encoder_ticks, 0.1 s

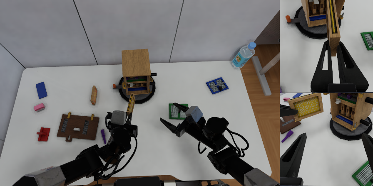R joints 22 80 -32 -36 26 0, 301 -133 200, 66 72 -21, 72 -69 -11, 83. L joints -59 98 -59 -12 37 -25, 307 25 176, 86 -29 -41, -27 -96 12, 12. Camera 72 -12 879, 42 -1 -91, -5 -100 -1
2297,2960,1681,1642,2341,2046,83,1376,3157,1379,1914,2469,1766,12

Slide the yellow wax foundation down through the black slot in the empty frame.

2243,2905,1731,1652,2318,2052,83,1362,3221,1284,1969,2535,1748,0
